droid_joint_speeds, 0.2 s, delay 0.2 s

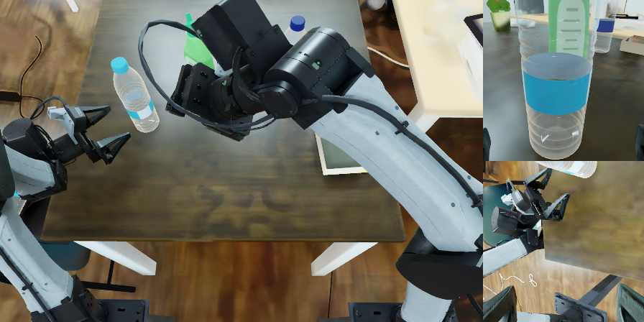R joints 51 113 132 -68 -11 62, 286 90 314, 26 62 -74, -2 -76 -65, 68. L joints 24 124 46 61 74 14, 422 319 67, 62 -78 -8, -78 -63 5, 97. Camera -3 7 749, 43 1 -90, 1 -100 -1

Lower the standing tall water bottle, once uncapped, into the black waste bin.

[0.00, -0.01, -0.02, 0.00, 0.00, 0.00, 0.30, 0.00, 0.00, 0.00, 0.02, -0.01, -0.03, 0.00]
